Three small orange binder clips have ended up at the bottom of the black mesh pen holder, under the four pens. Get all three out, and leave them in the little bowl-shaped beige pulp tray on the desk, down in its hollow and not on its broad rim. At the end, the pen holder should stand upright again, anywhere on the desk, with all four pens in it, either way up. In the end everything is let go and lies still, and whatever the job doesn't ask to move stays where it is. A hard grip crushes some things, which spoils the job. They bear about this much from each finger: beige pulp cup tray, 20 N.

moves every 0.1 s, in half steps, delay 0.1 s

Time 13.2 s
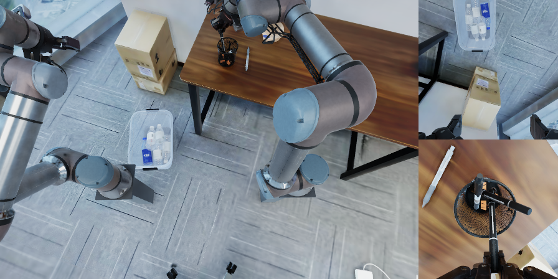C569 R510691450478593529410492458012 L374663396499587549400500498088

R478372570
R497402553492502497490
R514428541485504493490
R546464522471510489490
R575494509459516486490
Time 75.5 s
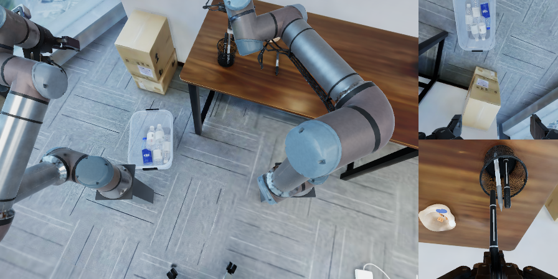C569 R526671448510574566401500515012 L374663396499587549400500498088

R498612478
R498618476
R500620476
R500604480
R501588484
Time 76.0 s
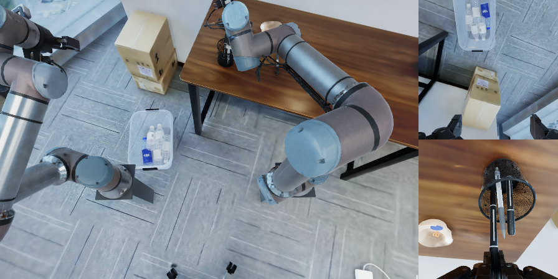C569 R525687444510574566401500515012 L374663396499587549400500498088

R499568488
R499552490
R499536492
R500524496
R500516498498500500516
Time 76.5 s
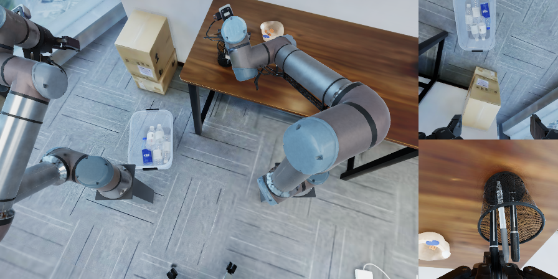C569 R525695443510574566401500515012 L374663396499587549400500498088

R500512498498500500516
R500510500498500500516
R500508500500500500516
R500508500500500498508
R502504500
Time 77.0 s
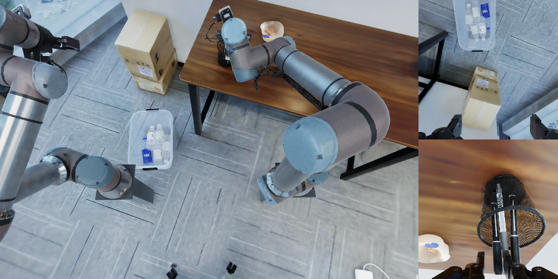C569 R525696442510574566401500515027 L374663396499587549400500498088

hold
hold
hold
hold
R497488494
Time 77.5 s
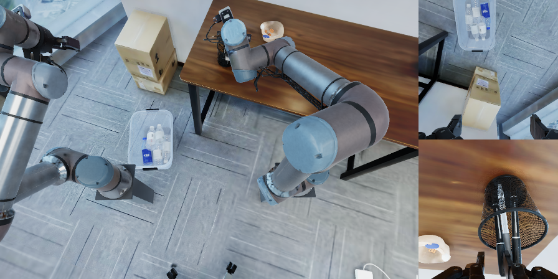C569 R525696442511574566401501515027 L374663396499587549400500498088

R497478490
R500462482496500502500
R504444474494500503500
R522446472484500503500
R536452473474500504500
R566476480457500508505
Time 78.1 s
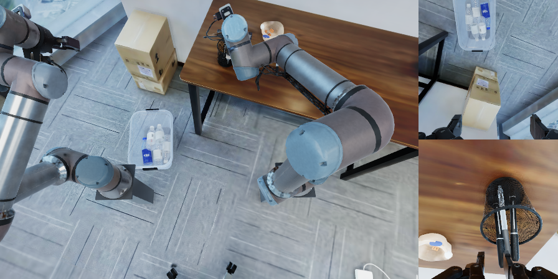C569 R526691439510577563401501515027 L374663396499587549400500498088

R591498488441500509505
R622528497423500513506
R647550503409500516506
R662570509401502517500
R672584512397502517500
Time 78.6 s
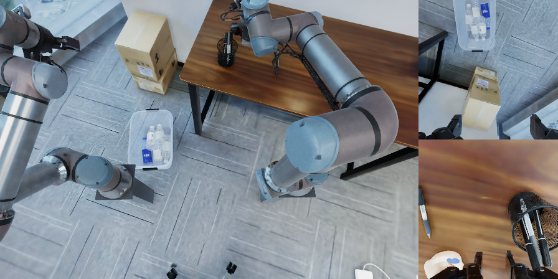C569 R543695439506595531401502514033 L374663396499587549400500498088

R674588516395502518500
R676592518395502520500
R662584517403502517500
R648578516411502516500
R616560513431502512500
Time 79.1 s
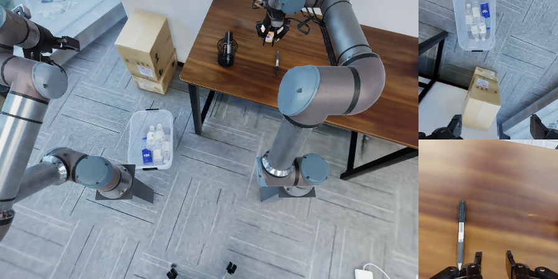C569 R568708442498598478401501514033 L374663396499587549400500498088

R589546510447502511500
R559528507467502507500
R534516503480502504500
R520508502490500503500
R510504501
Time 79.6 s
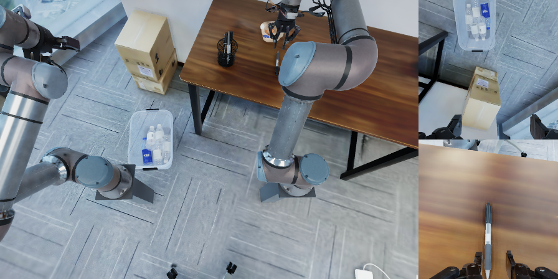C569 R579714443494590458401500515033 L374663396499587549400500498088

R506502501
hold
hold
hold
hold
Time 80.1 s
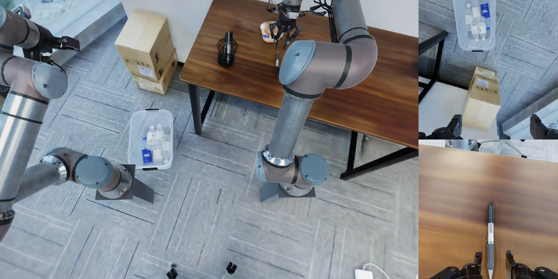C569 R580714443494590457401500514033 L374663396499587549400500498088

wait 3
R498508500
R500516500
R500536500
R502556498
R502560498
R504558498
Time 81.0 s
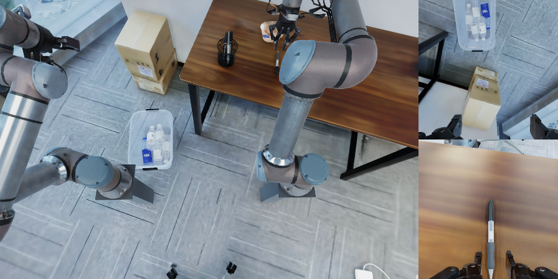C569 R580718443493590457401500514033 L374663396499587549400500498088

R502544498
R502534498
R502522498
R502514500
R502508500498502500466
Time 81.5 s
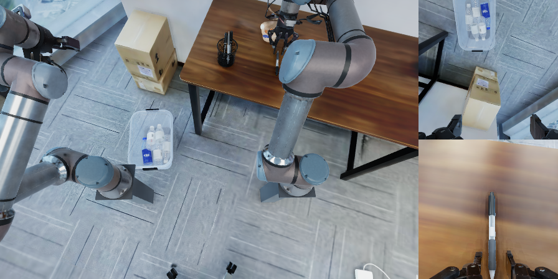C569 R580724443493590457401500514033 L374663396499587549400500498088

R502506500498502500466
R500504500498502500466
hold
R500502500500500500480
R500500500500500500492
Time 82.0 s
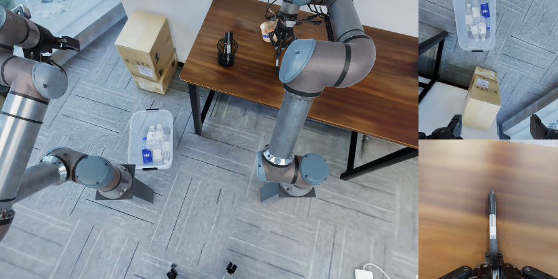C569 R580725443493590456401500515009 L374663396499587549400500498088

R500500500500500500492
R500488500500500500492
R500476500
R490442501506500497492
R478412502512500497492
R446380505528500495492
R416356508542498494492
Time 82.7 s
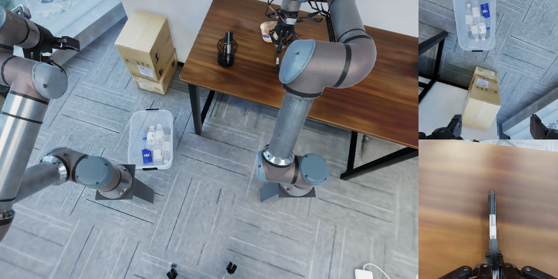C569 R579718443494591459401500516009 L374663396499587549400500498088

R386348510555498491492
R365344512567498490492
R348348512575500489492
R337350513579500489492
R331354514583500488492
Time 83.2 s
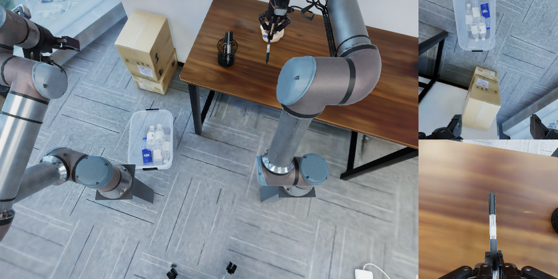C569 R560696446499599489401501515009 L374663396499587549400500498088

R324358512585500488492
R318366513591500488492
R314374513595498487492
R320392513595498487492
R330408510595498487492
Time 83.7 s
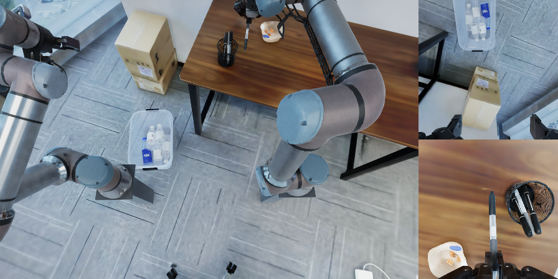C569 R534677449506594534401501515009 L374663396499587549400500498088

R362430507577500491492
R392448502564500494492
R430464498542500496492
R458478498526500498492
R478488496514500499492
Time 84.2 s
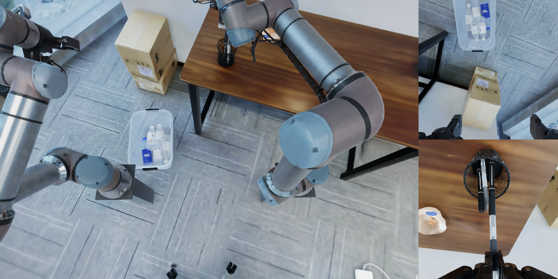C569 R516668450510576564401500515009 L374663396499587549400500498088

R490496497
R496498498
hold
hold
hold
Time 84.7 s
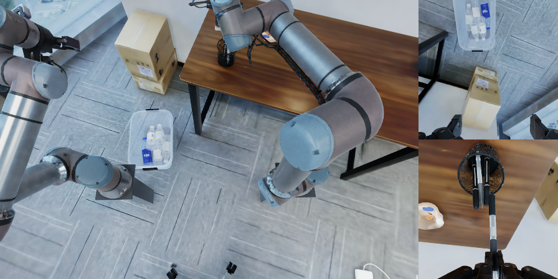C569 R515668450510574566401500515009 L374663396499587549400500498088

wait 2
R500510498
R500520496
R497548490
R497572486
R494594482
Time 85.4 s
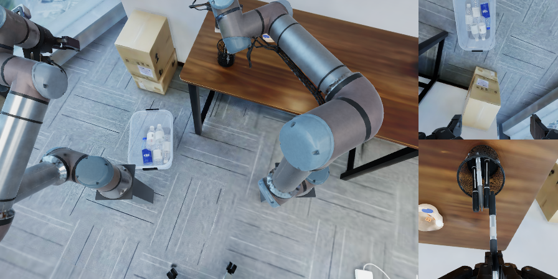C569 R515671449510574566401500515009 L374663396499587549400500498088

R494608478
R494616478
R494618478
R496600480
R497584484
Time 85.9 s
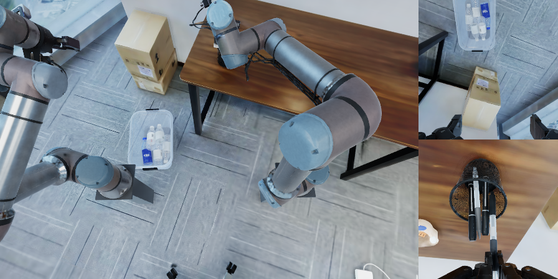C569 R514687446510574566401500515009 L374663396499587549400500498088

R497564488
R497550490
R497534494
R500522496
R500512498498500500520
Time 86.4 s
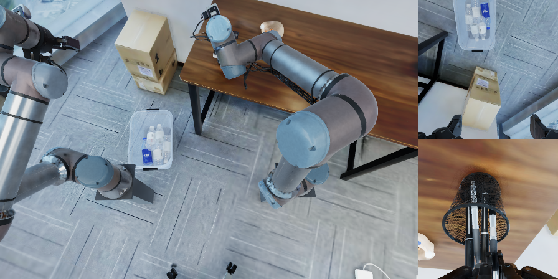C569 R514695444510574566401500515009 L374663396499587549400500498088

R500508500498500500520
R500504500498500500520
R500504500500500500520
R500502502500500500509
hold
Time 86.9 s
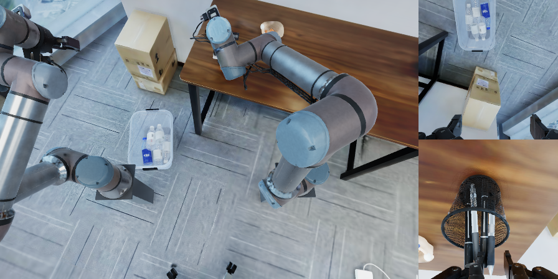C569 R513696444510574566401500514028 L374663396499587549400500498088

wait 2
R500490496
R499482490
R496454478500500500516
R495428464500500500516
R492406455500500500528
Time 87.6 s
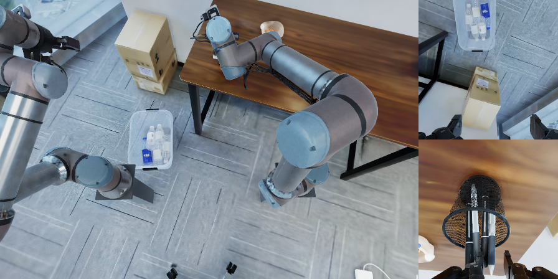C569 R513694443510575566401500515028 L374663396499587549400500498088

R491394449500500500527
R492404455500500500519
R495420462502500500516
R496444474502500500505
R498464482
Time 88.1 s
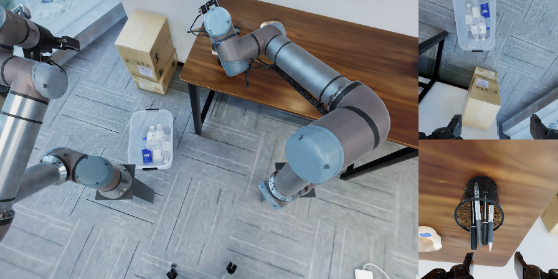C569 R512681437510575566401501515060 L374663396499587549400500498088

R499478490
R499486494
R500490496
R500492496
R498492498
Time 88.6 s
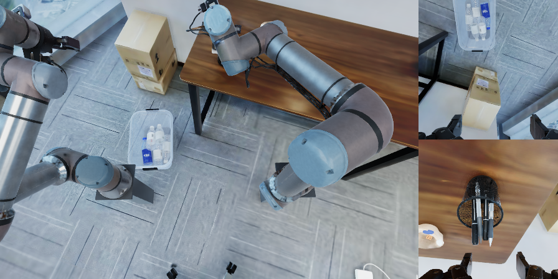C569 R512679436510574566401501515060 L374663396499587549400500498088

R498494498
hold
hold
hold
hold
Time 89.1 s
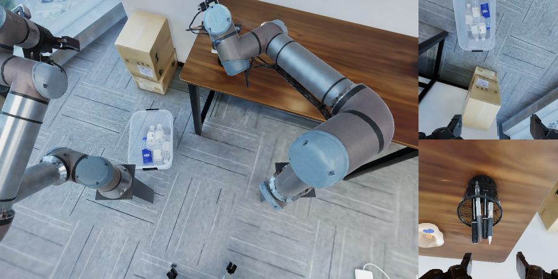C569 R512678435510574566401500515060 L374663396499587549400500498088

hold
hold
hold
hold
hold
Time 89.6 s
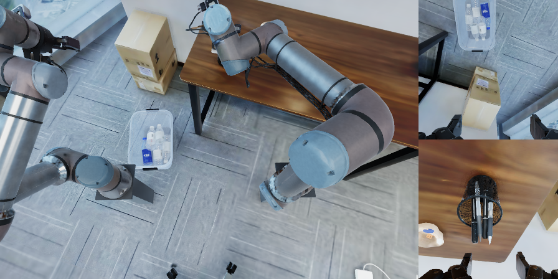C569 R512678435510574566401500515060 L374663396499587549400500498088

hold
hold
hold
hold
hold
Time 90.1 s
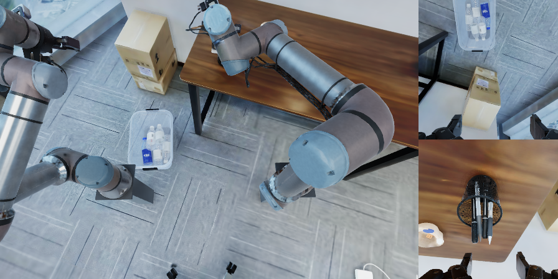C569 R512678435510574566401500515060 L374663396499587549400500498088

done
